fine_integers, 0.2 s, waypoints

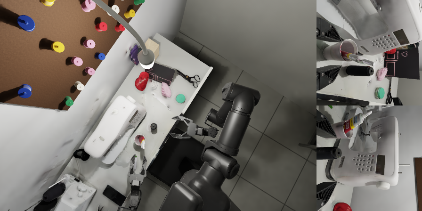R 246 -239 194, 87 42 -24, 43 -90 -1, 86. L 294 27 180, 45 -73 -51, -87 -48 -8, 50. Camera 316 -211 1154, 6 -9 -99, -82 -57 0
24616,-23869,19398,-22217,-4957,-17271,8588,29386,2709,17983,20410,-12758,12210,4958

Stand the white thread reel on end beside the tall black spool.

24606,-23875,19398,-22259,-4879,-17346,8638,29347,4404,16585,21949,-13284,10515,5048
